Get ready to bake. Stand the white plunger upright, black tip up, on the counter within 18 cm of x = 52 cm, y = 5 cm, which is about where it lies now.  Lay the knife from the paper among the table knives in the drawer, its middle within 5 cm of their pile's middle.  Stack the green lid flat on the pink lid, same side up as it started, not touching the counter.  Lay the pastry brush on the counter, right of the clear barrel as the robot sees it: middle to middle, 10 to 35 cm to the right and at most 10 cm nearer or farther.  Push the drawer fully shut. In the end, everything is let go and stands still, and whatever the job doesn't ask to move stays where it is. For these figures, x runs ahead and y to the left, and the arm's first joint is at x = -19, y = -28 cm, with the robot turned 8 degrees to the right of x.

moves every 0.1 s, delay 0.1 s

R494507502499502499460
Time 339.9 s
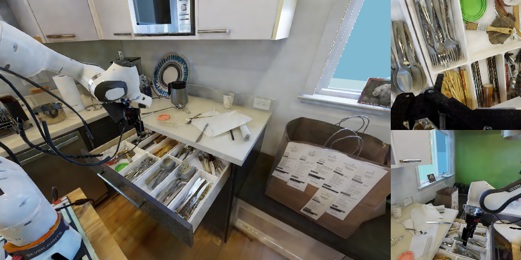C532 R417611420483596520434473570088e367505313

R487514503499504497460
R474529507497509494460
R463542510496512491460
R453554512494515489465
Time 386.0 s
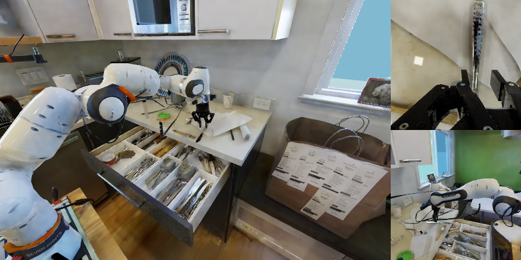C532 R507631458506600506594496467034e419551369

R501516501502497499500e494499504
R501509501501497498500
R501505501501497498500
R500502501501497497500
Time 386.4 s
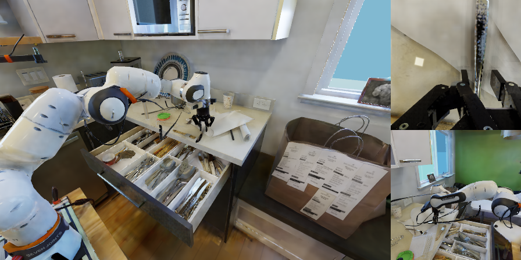C532 R507635459505600507594497467034e419552370

R501501501501498497500
R501501500501498498466
R500501499501498498466
R500501499500498498469
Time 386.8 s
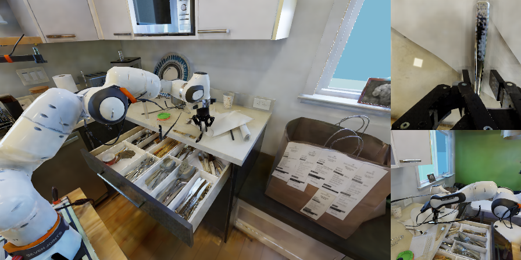C532 R507635459506600507595497468026e418552370

R499500498500499499479
R497498498500499500488
R497498498500499500488
R498498498500500501488
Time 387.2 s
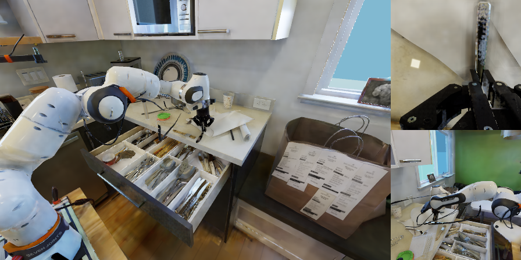C532 R507635459508599508595495469012e418552371

R498498499
hold
hold
hold
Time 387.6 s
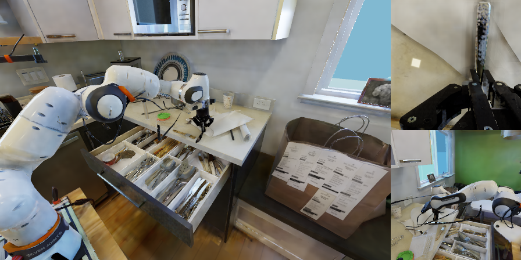C532 R507635459507599508595496469012e417550370

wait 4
R500491500
R500482499
R500476496500494500490
R499472494499488500490
R499470487499479500490
R498469481498472501490
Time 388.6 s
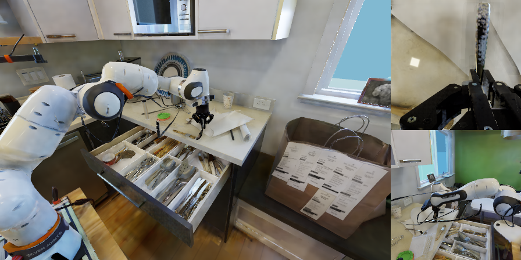C532 R507629459507599509597495476012e417548369

R497475476498472501490
R496481472498473501490
R495489472498474501490
R494495472498474501490
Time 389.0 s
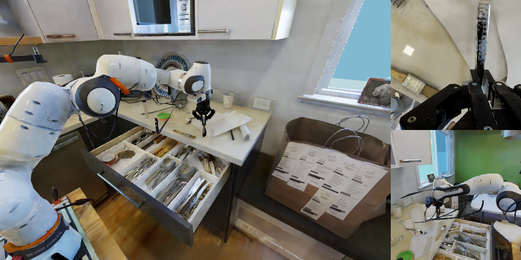C532 R507620453504599511600496505012e417542364

R492499468497469500490
R491500462497464500490
R491502456498460500490
R491502451498458500490
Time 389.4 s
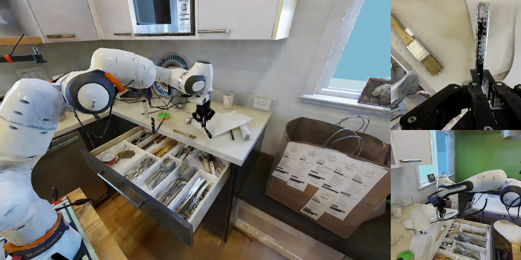C532 R505620444499600510593497538012e416536359

R491503448499458499490
R491504448499457498490
R490505449499457498490
R490505449499457498490
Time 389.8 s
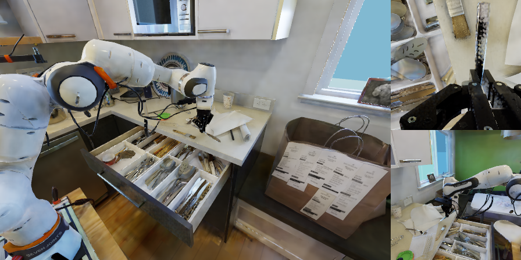C532 R503621430494599508569498572012e415530352

R490505450499457498490
R492504450499456498490
R492504449499456497490
R493504449499456497490
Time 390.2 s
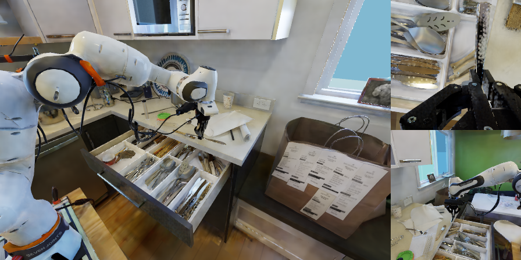C532 R500622418490599505537499593012e413525346

R493504449499457497490
R493504450499457497490
R494504450499456497490
R494504450499456497490
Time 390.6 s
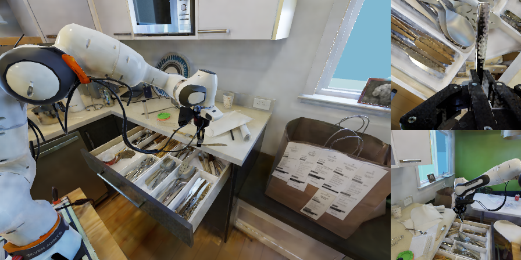C532 R498624402489599500489499599012e409520339

R495505451499456497490
R495506452499456497490
R495509455499457497490
R495511458499457497490
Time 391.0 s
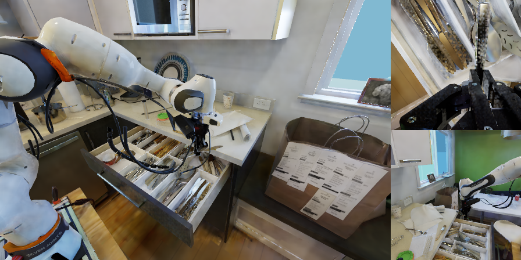C532 R496625390489599496453498588012e406516335

R496513464499461497490
R497513470499465497490
R498516473500475497490
R498518474500483497490
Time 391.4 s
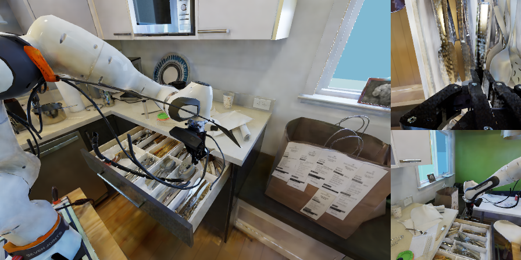C532 R493630380491599493424498565012e403514332

R496533470499490497490
R494546466499494497490
R493556469499496497490
R494560473499497497490
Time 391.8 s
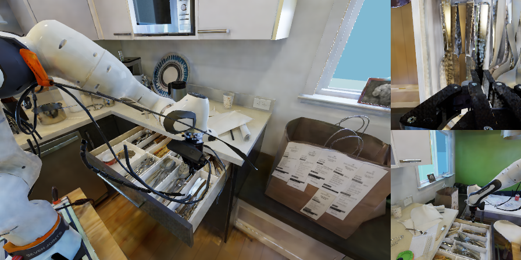C532 R490640372491599493419497558012e403514331

R498551481499498497490
R502541487499498497490
R507524493500498497490e511507507
R510512496500498497490e506505506
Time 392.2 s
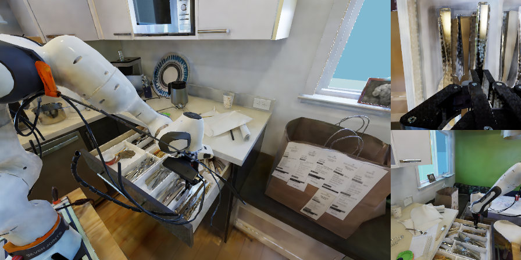C532 R486655366491599492418497558012e407516331

R511504498500498497490
R510501502500498497490
R509501503500498497490
R509501503500498497490
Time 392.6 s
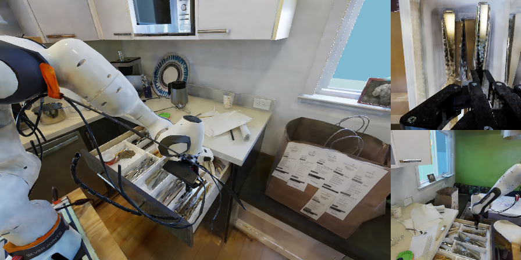C532 R487656365492599492418498557012e408516332

R507501502
R505502501
R504502500
R503502499
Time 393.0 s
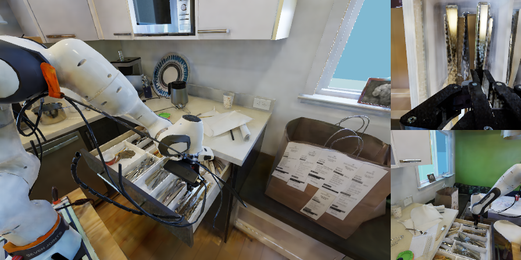C532 R488656366494600492417500556012e407516332

R502501499
R502501499
R502500500
hold
